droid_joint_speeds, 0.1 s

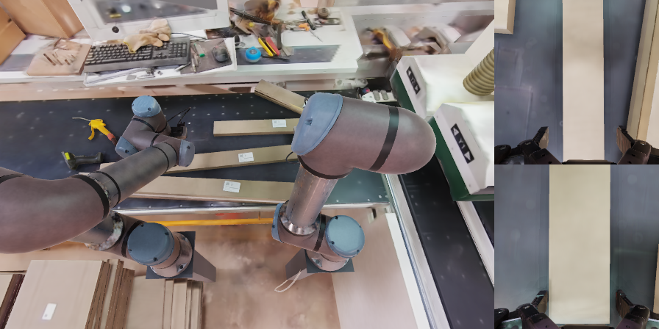R joints 72 -81 136 -145 -89 68, 414 -279 9, 0 0 -100, 100 7 0, 87. L joints 72 -96 138 -132 -91 -112, 374 292 74, 1 0 -100, -100 -6 -1, 87. Camera -154 -8 975, 47 0 -88, -3 -100 -2

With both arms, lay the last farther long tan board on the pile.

[0.21, 0.00, 0.02, -0.03, 0.00, 0.21, 0.00, 0.00, 0.23, 0.11, -0.34, 0.00, 0.00, 0.00]
